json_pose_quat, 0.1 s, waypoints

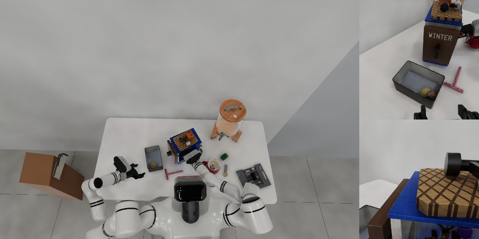R 453 19 98, 79 45 -42, 50 -87 1, 28. L 285 268 160, 42 -49 -77, -76 -66 0, 62. Camera -93 44 1396, 50 -1 -87, -3 -100 0
{"right": {"position": [0.453, 0.019, 0.098], "rotation": [0.137, -0.812, -0.220, -0.523], "gripper": 0.028}, "left": {"position": [0.285, 0.268, 0.160], "rotation": [0.143, 0.855, -0.390, 0.310], "gripper": 0.062}}

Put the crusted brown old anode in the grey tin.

{"right": {"gripper": 0.000}, "left": {"rotation": [0.144, 0.854, -0.388, 0.314]}}
